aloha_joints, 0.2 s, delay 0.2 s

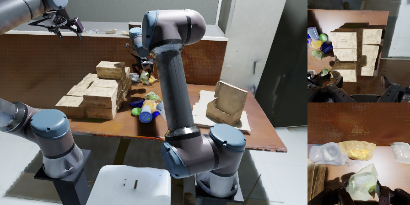R joints 114 -52 76 -124 -102 -156, 670 76 106, 23 -11 -97, -3 -99 11, 60. L joints 72 -127 113 -102 -82 -16, 370 366 414, 46 0 -89, -2 100 -1, 88. Camera -491 -128 643, 84 11 -53, 13 -99 0
[1.264, -2.210, 1.972, -1.787, -1.430, -0.287, 1.00, 1.983, -0.900, 1.319, -2.171, -1.774, -2.721, 0.68]

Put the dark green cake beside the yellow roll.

[1.264, -2.210, 1.972, -1.787, -1.430, -0.287, 1.00, 1.980, -0.767, 1.260, -2.234, -1.770, -2.834, 0.68]
